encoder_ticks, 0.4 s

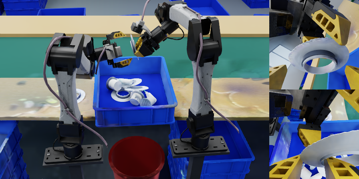R joints 13 100 95 -73 -49 -69, 318 -31 249, -3 77 -64, 100 -1 -6, 31. L joints -11 97 41 71 65 45, 345 11 254, 24 -97 10, -49 -21 -84, 89. Camera -766 83 857, 80 -8 -59, -9 -100 0
2192,3189,3132,1217,1493,1260,31,1924,3157,2511,2853,2784,2558,89

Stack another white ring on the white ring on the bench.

2192,3189,3132,1217,1493,1260,29,1886,3185,2512,2864,2712,2520,90
